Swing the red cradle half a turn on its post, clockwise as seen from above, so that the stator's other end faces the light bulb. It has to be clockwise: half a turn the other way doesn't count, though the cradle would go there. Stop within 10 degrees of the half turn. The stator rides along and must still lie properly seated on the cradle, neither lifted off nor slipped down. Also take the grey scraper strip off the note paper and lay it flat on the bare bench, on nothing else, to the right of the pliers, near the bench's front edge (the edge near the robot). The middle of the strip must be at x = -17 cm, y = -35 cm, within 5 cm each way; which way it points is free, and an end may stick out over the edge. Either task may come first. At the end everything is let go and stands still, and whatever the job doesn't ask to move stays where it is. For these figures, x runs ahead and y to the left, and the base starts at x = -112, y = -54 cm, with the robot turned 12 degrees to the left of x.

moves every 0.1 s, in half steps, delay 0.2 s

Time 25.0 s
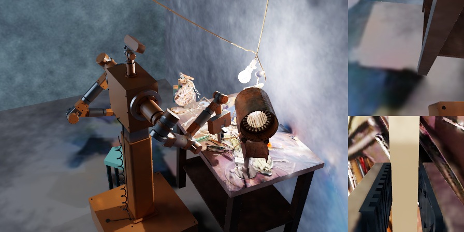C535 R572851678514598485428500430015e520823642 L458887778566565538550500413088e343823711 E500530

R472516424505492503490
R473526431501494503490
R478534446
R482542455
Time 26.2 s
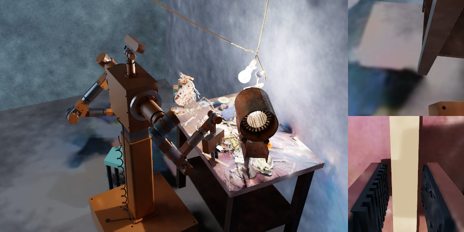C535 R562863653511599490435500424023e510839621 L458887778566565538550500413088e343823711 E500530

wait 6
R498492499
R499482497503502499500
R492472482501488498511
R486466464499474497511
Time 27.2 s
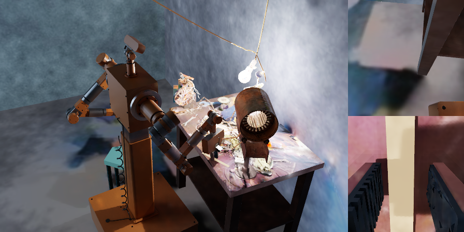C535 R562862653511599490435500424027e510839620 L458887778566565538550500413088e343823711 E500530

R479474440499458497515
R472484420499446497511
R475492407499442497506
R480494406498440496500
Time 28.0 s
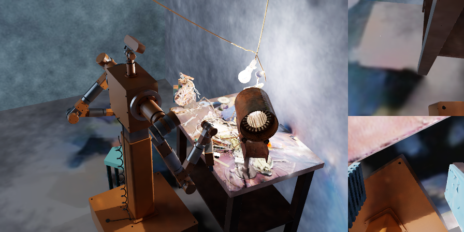C535 R555855624516599502502501400049e516845588 L458887778566565538550500413088e343823711 E500530

R540506391499444502500
R546502388502448497500
R555494384505452491500
R560490384508454491500e475456375
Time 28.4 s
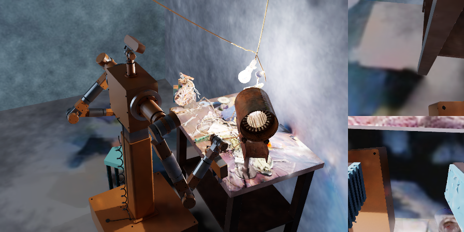C535 R563856602513599509547502412049e518842560 L458887778566565538550500413088e343823711 E500530

R563488382509456489500e471450386
R563488379510458490500
R563484391512458491500
R564480401513456489500
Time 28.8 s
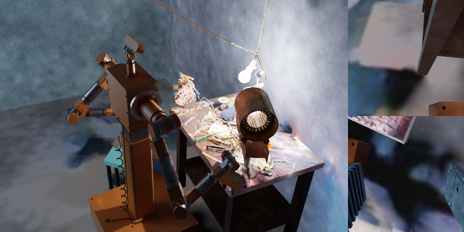C535 R576854578515596522576503436049e514833534 L458887778566565538550500413088e343823711 E500530

R569462445520454489500
R575444481527454490500
R579432511530456492500
R582424531532458493500
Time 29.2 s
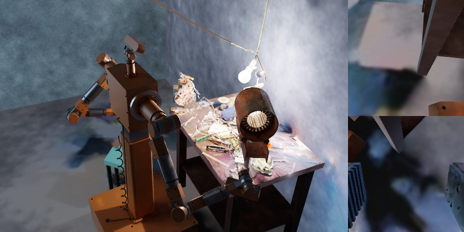C535 R590848562512591540594502467049e517822521 L458887778566565538550500413088e343823711 E500530

R560442528525468493500
R543458518516482496500
R518480508508492498500
R506494501
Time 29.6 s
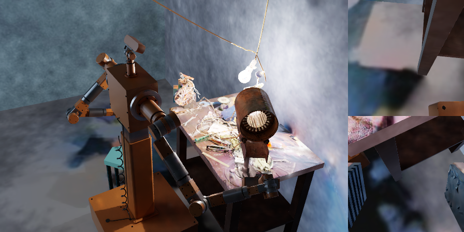C535 R605835567503580559600501494049e535815522 L458887778566565538550500413088e343823711 E500530

hold
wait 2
R500486500e500486500 L500486500e500486500
R500472500e500472500 L500472500e500472500
R500466500e500464500 L499464502e500464500
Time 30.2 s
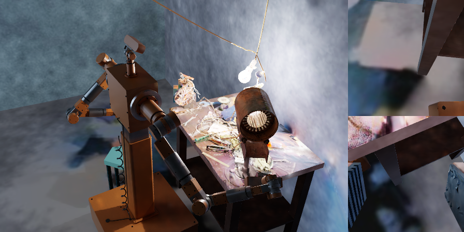C535 R606833568502579561600500497049e538813523 L458886778566565538550500413088e343823711 E500530

R500466500e500464500 L500464500e500464500
R500464500e500464500 L500464500e500464500
R500464500e502464501 L500464500e500466500
R500466500e500464500 L500464500e500466500
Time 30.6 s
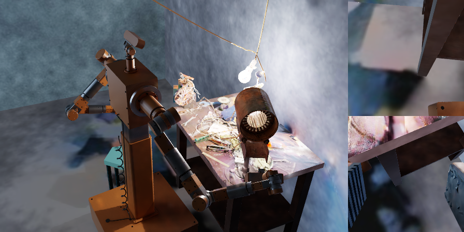C535 R606826568502579561600500497049e538807523 L458880778566565538550500413088e343816711 E500530

R500466500e500464500 L500466500e500464500
R500464500e502464501 L500466500e500464500
R500464500e502464501 L500464500e500464500
R500464500e500464500 L500464500e500466500
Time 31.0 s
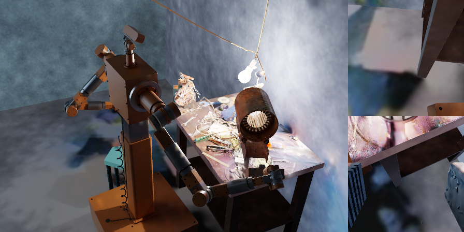C535 R606819568502579561600500497049e538800523 L458872779566565538550500413088e343809711 E500530

R499464502e500464500 L500464500e500466500
R500464500e502464501 L500464500e499464502
R500464500e502464501 L500464500e500464500
R500464500e500464500 L500466500e500466500
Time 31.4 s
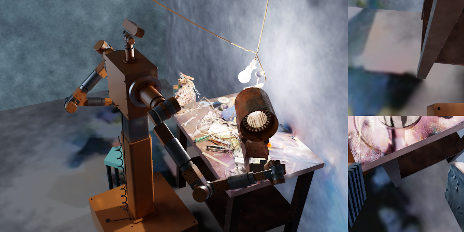C535 R606812568502579561600500497049e538793523 L458865779566565538550500413088e343802711 E500530

R500466500e500464500 L500466500e500466500
R500466500e500464500 L500464500e500464500
R500464500e502464501 L500464500e500464500
R502464501e502464501 L500466500e500464500
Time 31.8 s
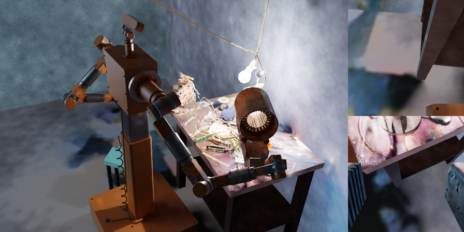C535 R606805568502579561600500497049e538786523 L458858779566565538550500413088e343795711 E500530

R502464501e501464498 L500466500e500464500
R500464500e501464498 L500464500e500466500
R499466502e500466500 L500464500e500464500
R500466500e500464500 L500466500e500464500
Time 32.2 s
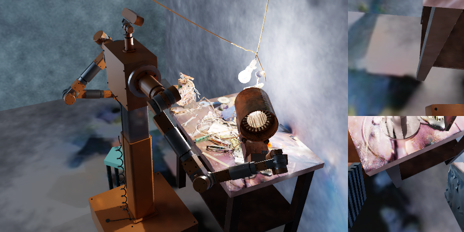C535 R606798568502579561600500497049e538778523 L458851779566565538550500413088e343788711 E500530

R500464500e502464501 L500464500e500464500
R500464500e502464501 L500464500e500464500
R500464500e500464500 L500466500e500464500
R500464500e501464498 L500466500e500464500
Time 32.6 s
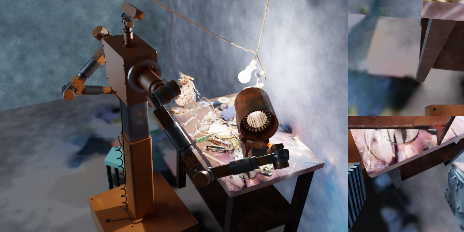C535 R606791568502579561600500497049e538771523 L458844779566565538550500413088e343781711 E500530

R500464500e500464500 L500464500e500466500
R500466500e502466501 L498464499e498464499
R500466500e502466501 L500464500e500464500
R500464500e500464500 L500464500e500466500
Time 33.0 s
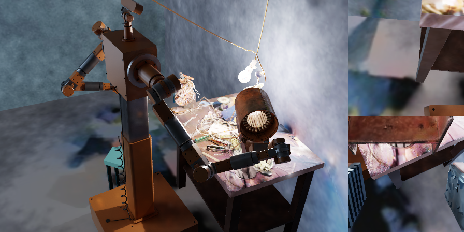C535 R606784568502579561600500497049e538764523 L458837779566565538550500413088e343774711 E500530

R500464500e501464498 L500464500e500464500
R500464500e500464500 L500466500e500464500
R500464500e502464501 L500466500e500464500
R500466500e502464501 L500464500e500464500
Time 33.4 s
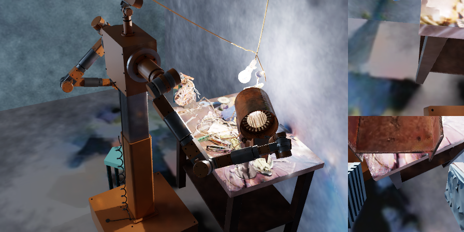C535 R606777568502579561600500497049e538758523 L458830779566565538550500413088e343768711 E500530

R500464500e501464498 L500464500e500464500
R500464500e501464498 L500464500e500466500
R500464500e502464501 L500466500e500464500
R500468500e502466501 L500468500e500466500
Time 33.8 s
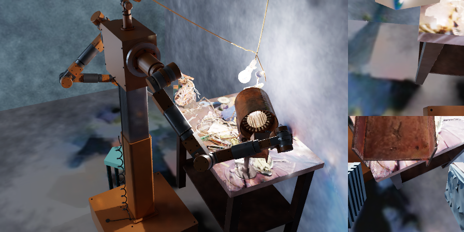C535 R606770568502579561600500497049e538751523 L458823779566565538550500413088e343761711 E500530

R500480500e500480500 L500480500e500480500
R500494500e503492499 L498494499e500494500
Re503498499 Le500498500
Re502498501 Le500500500
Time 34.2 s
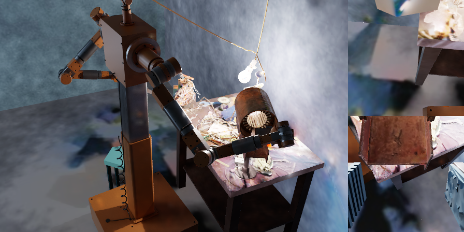C535 R606765568502579561600500497049e538746523 L458818779566565538550500413088e343756711 E500530

Re502498501 Le500500500
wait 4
R510518515491500499495
R521538531484500500495
R532560548478498501490
R540574562471498502490
R535574559474500501490
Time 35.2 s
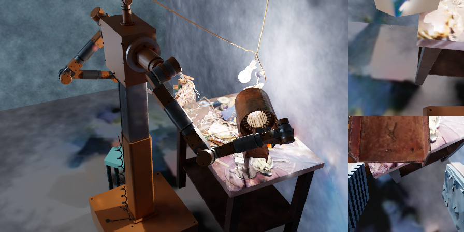C535 R609771572502584554600500497043e540747526 L458818779566565538549500413088e343756711 E500530

R528570555481498501490
R514560540491498499490
R503548527498500499493
R498532515
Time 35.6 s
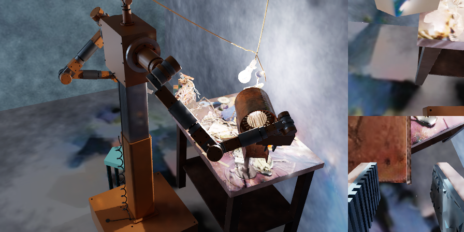C535 R616787584501592539600500498029e546750537 L458818779566565538550500413088e343756711 E500530

R499518509
R500508504500498500495
R499502502500500500495
R500500500500500500490
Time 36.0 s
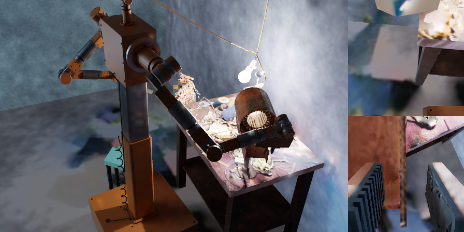C535 R617793587501592539600500497024e545753539 L458818779566565538550500413088e343756711 E500530

R500500500500500500490
R500498500500500500491
R500498500500500500493
R500500500500500500495
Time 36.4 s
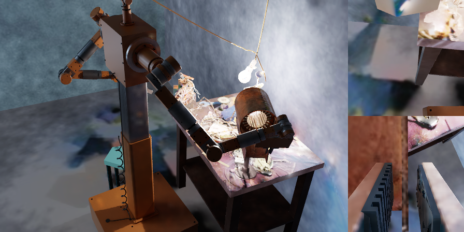C535 R617794587501592539600500497012e545753539 L458818779566565538550500413088e343756711 E500530

R500500500500500500495
hold
hold
hold
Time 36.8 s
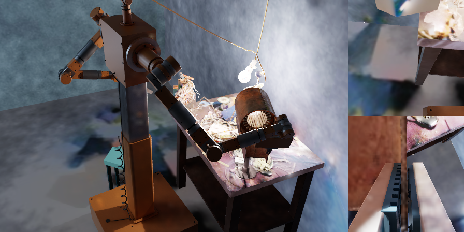C535 R617794587501592539600500497003e545753539 L458818779566565538550500413088e343756711 E500530

R500500500500500500505
R500498500
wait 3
R493500496502504501500
R487500495502508501500
R476500493500514500500
R466500492500520500500
R452500491500530500500
R442500492498536499500
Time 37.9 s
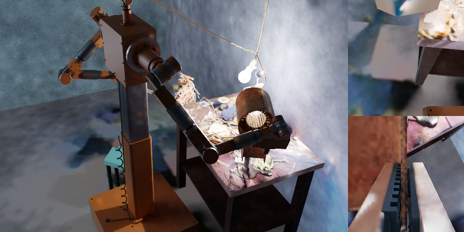C535 R613794586504592539599500489003e540755537 L458818779566565538550500413088e343756711 E500530

R425504498498542499500
R415504504501548498500
R408506512500554500500
R406504522498556499500
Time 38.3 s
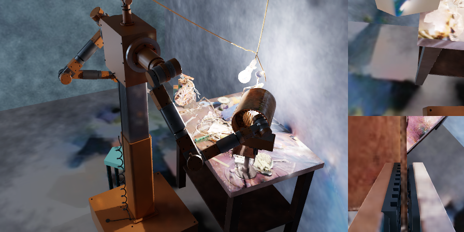C535 R600793585517592536592499460003e523761534 L458818779566565538550500413088e343755711 E500530

R410506536501556498500
R413500547501556498500
R419500557503556499500
R426502564503556499500
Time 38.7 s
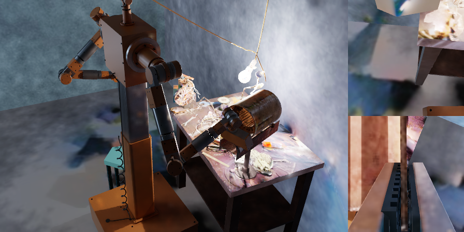C535 R581794591532591525567496426003e503770540 L458818779566565538550500413088e343755711 E500530

R434502575502554497500
R440502583504556498500
R448502590503556499500e472524632
R456502597505556499500e478514635
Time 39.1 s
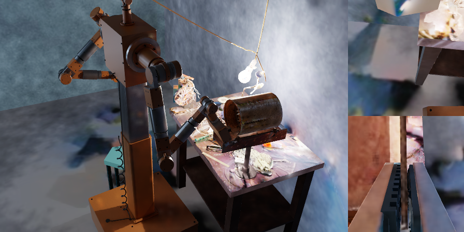C535 R567794604542591508529495405004e491778561 L458818779566565538550500413088e343755710 E500530

R467500601504556498500
R477502600503556499500
R487500606505556499500
R497500602502556497500
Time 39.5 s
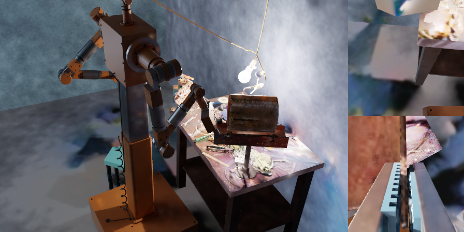C535 R559795622542590489485495401004e486780590 L458818779566565538550500413088e343755711 E500530

R510500603502556497500
R518500601504556498500
R529498593502556497500
R537498588501556498500
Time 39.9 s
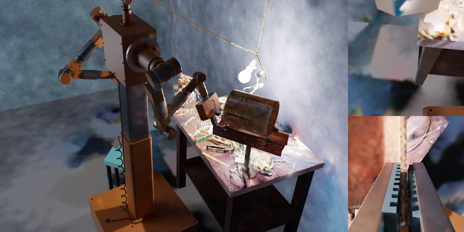C535 R560796642536589472444496417003e488773618 L458818779566565538550500413088e343755711 E500530

R549498584501556498500
R558496580502556497500
R562496568502554497500
R567496557501552498500e613426549
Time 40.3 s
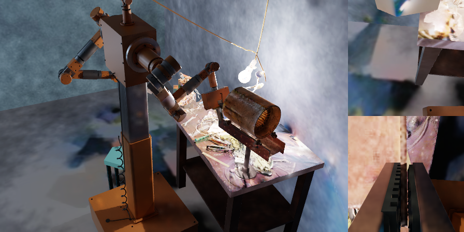C535 R569796660522589459414497448003e501760640 L458818779566565538550500413088e343755711 E500530

R562494545501544498500e608430532
R560494532500538496500
R547496522499530497500
R539494516501526498500
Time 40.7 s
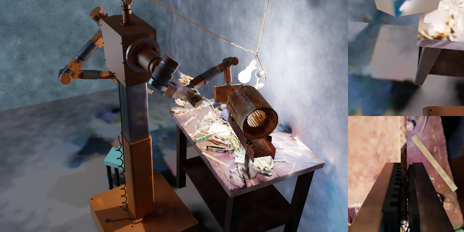C535 R582797670507588454401499483003e522746650 L458818779566565538550500413088e343755711 E500530

R527496509500516500500
R518496505500510500500
R510496503
hold
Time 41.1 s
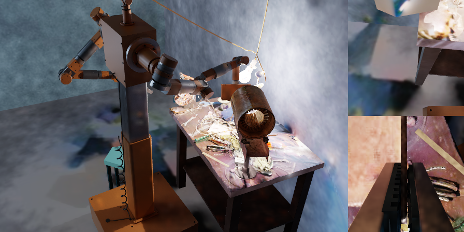C535 R589797674500588453400500499003e534735652 L458818779566565538550500413088e343755711 E500530

hold
hold
R499500502498500499521
R498502503498500499521
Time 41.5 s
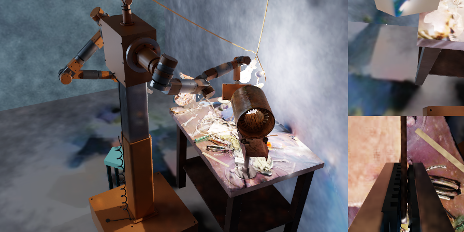C535 R589797674500589453400500500003e536734652 L458818779566565538550500413088e343755711 E500530

R498494511503502499513
R500486521507502500500
R500478537513500501500
R499470550519498499500
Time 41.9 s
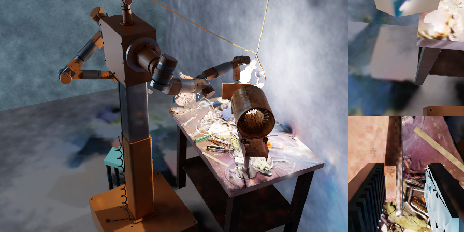C535 R589797675499589454400499501023e535734653 L458818779566565538550500413088e343755711 E500530

R469476538518484501500
R438484520514472503500
R414494506511462504500
R400498498510456506500
